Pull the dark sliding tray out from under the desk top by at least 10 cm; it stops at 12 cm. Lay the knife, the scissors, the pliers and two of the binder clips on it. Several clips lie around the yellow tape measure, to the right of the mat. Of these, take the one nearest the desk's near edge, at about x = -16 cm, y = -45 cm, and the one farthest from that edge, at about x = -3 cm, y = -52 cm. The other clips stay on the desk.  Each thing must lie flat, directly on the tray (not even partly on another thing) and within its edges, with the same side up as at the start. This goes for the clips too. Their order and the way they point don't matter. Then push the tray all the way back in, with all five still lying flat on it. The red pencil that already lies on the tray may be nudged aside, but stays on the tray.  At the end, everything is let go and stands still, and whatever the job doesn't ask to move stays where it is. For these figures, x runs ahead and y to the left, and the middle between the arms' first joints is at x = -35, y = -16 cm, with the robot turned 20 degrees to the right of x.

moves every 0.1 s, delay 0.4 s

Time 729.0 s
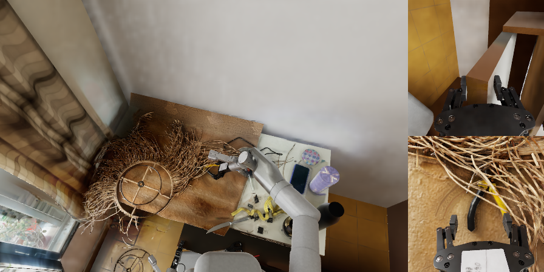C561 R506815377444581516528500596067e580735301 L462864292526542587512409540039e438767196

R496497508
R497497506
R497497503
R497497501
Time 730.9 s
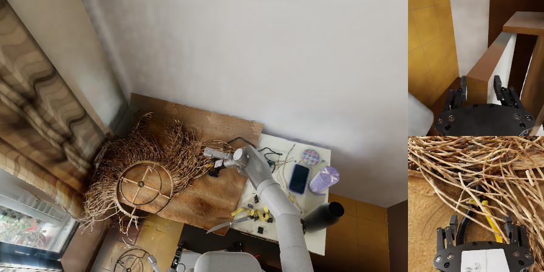C561 R499821383441579516526500597067e562738302 L462864292526542587512409540039e438767196

R501504499499500499460
R502503500499500500460
R501502500499500500463
R501502499499500500468
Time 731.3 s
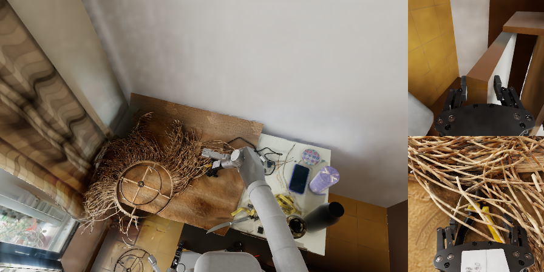C561 R497824384442580516526499596056e551739301 L462864292526542587512409540039e438767196

R501502499499500500468
R501502499499500500468
R507499498
R511497497
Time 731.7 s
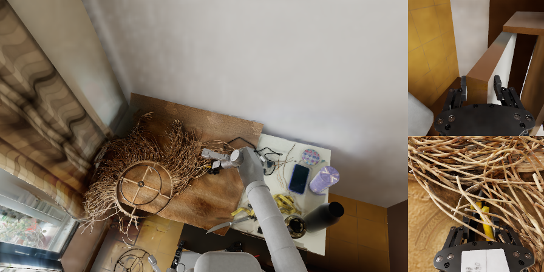C561 R497824384442580517527499596033e551739301 L462864292526542587512409540039e438767196

R514496498e551500506
R515494499
R510494501
R508493502
R509493503
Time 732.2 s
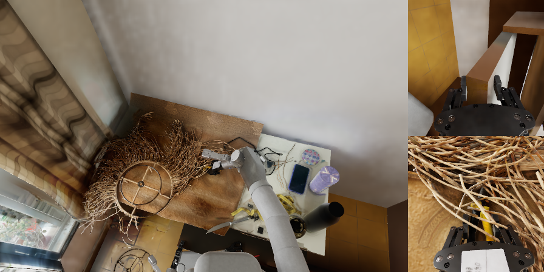C561 R500824382442580515526501596033e558739302 L462864292526541587512409540039e438767196

R509493503
R509494503
R507495503
R504496504
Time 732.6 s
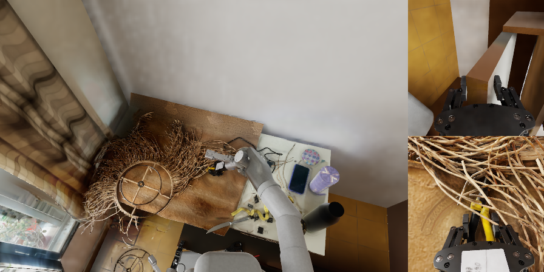C561 R502822381442580515526501597033e567739302 L462864292526541587512409540039e438767196

R502496504
R502496504
R502496504
R502497504
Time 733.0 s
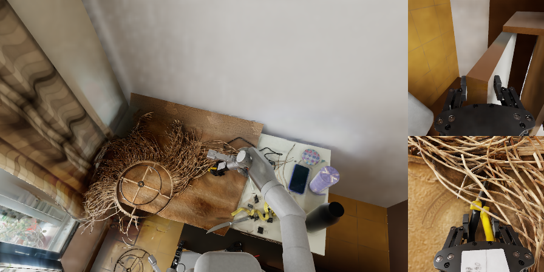C561 R504822380442580515526501597033e570738302 L462864292526541587512409540039e438767196

R502498503
R501499502
hold
hold
hold
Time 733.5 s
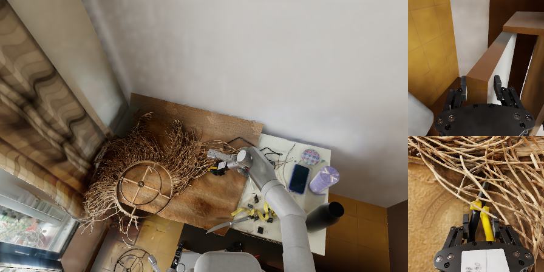C561 R504821381442580515526501597033e571738302 L462864292526541587512409540039e438767196

R498495489
R495490478
R492489468500500500490
R490491465
R489497461499501501490
R489500462499502501490
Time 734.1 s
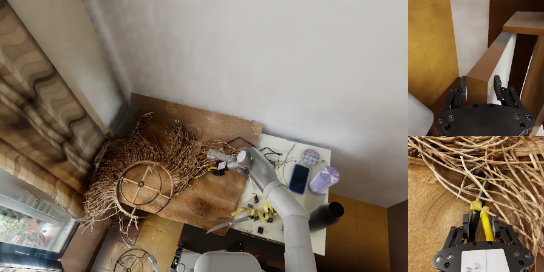C561 R504819378442580517528500596033e576738301 L462864292526541587512409540039e438767196

R488502460499502501490
R487502461499502500490
R488502461499502500490
R487501461499502501490
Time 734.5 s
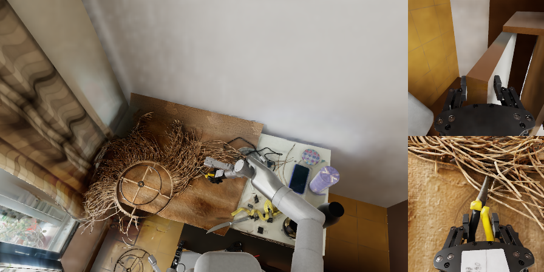C561 R500816365443580519531499595033e588739296 L462864292526541587512409540039e438767196

R488502461499503501490e509520483
R488502461499503500490e506521482
R488502461499502501490
R487501461499502501490
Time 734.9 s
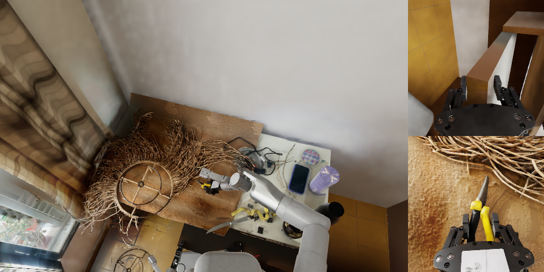C561 R495816352444580522535499594033e593744291 L462864292526541587512409540039e438767196

R488502461499503500490
R487501460499502501490
R486501460499502501490
R487501460498502501490
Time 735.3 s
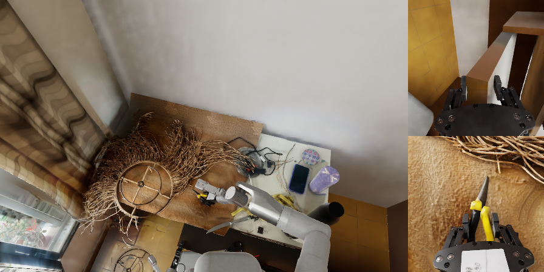C561 R490817339445580525540499592033e595751285 L462864292526541587512409540039e438767196

R484500459498502501490
R484499459499502501490
R483499458499502502490
R484500459499502501490e491515485
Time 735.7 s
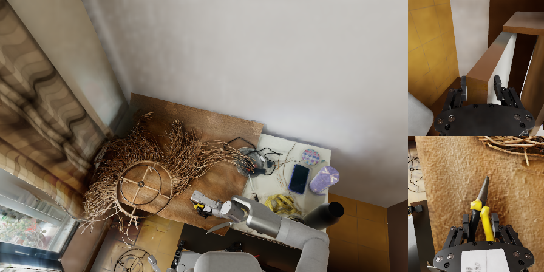C561 R486817325447580527544499590033e595758278 L462864292526541587512409540039e438767196

R484500459498502501490e490514487
R484500459499501501490
R485506459499502501490
R486511459498502501490
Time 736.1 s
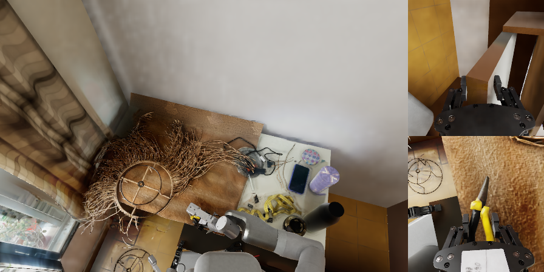C561 R482817312449580530549499587033e592765271 L462864292526541587512409540039e438767196

R491519464498502501490e495509486
R494524470e499505489
R500532480499501500490
R504535487
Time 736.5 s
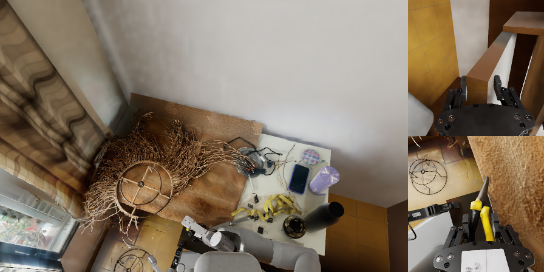C561 R477820299450580532553499585033e588770265 L462864292526541587512409540039e438767196

R507537492
R509538495500501499490
R510538497
R510537497
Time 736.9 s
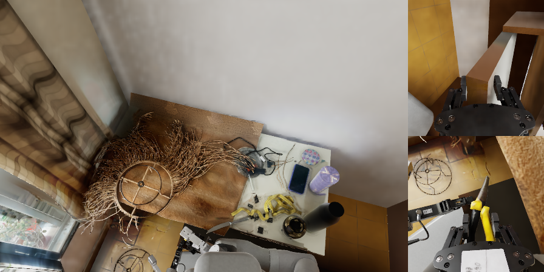C561 R476830292449579533555500584033e588772261 L462864292526541587512409540039e438767196

R507523498
R505519501
R503518503
R505519504
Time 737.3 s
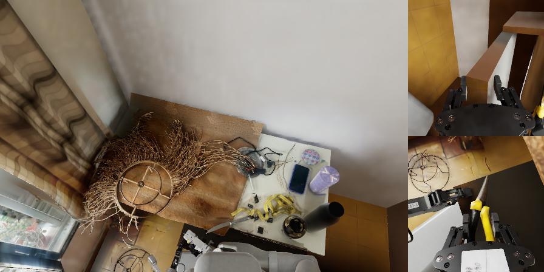C561 R479844292449579534556500583033e588773260 L462864292526541587512409540039e438767196

R501512503
R500509503
R498506503e497502497
R498505503e497503497
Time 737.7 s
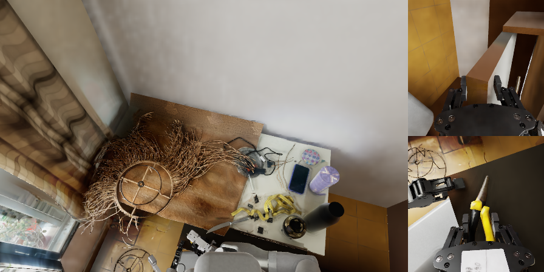C561 R482852293450580534556500583033e588772260 L462864292526541587512409540039e438767196

R498505500
R497505500
R497505500
R497505501
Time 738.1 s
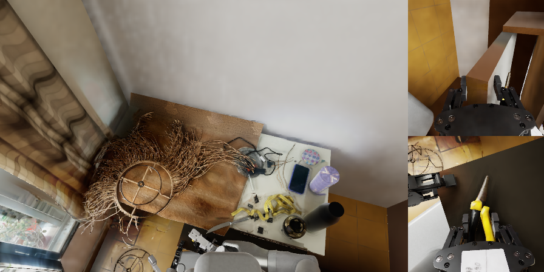C561 R483855295451580534556499583033e588773260 L462864292526541587512409540039e438767196

R497502500
R497501499
R498501499
R498501499
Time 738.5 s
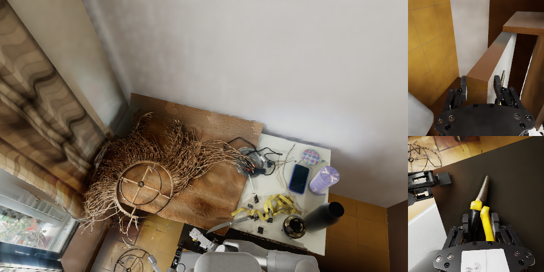C561 R484857296450580534556500583033e588773260 L462864292526541587512409540039e438767196

R498501499
R498501498
R498501498
R498501499
R498501499
R498501498
R498501498
R498501499
R498501499
R498501498500500500516
R498501498500500500516
R498501498500500500514
R497500497
R498500497
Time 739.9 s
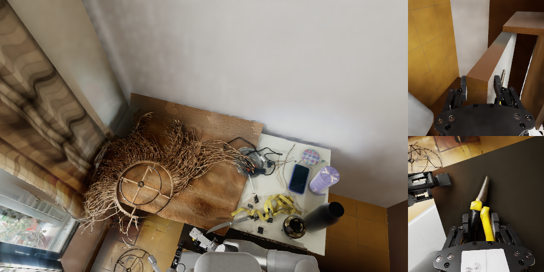C561 R483858296450580534556500583034e588773260 L462864292526541587512409540039e438767196

R498500498
hold
R499488496
R500476494
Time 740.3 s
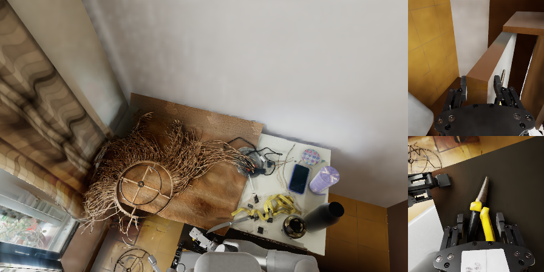C561 R483858297450580534556500583048e587773260 L462864292526541587512409540039e438767196

R506470493
R514470493500499500500
R520472492
R522473493500499499500
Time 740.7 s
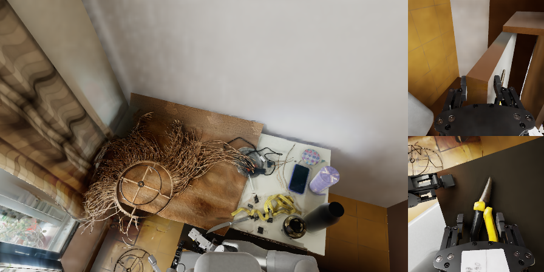C561 R482853295450580534556500583048e589772260 L462864292526541587512409540039e438767196

R524474493500498499494
R523473492500498499494
R524473493500499499493e525486491
R523473493500499499500e524485490
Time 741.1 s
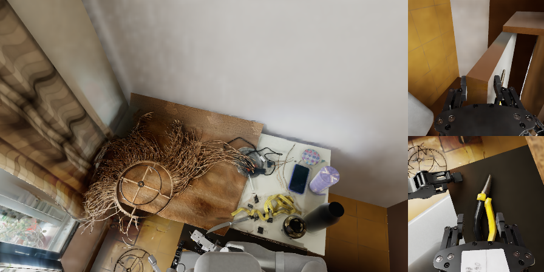C561 R488842291450581532554500584048e597769258 L462864292526541587512409540039e438767196

R524475493500498499500
R525475494500497498500
R527475499500494498500
R527475503499492498500
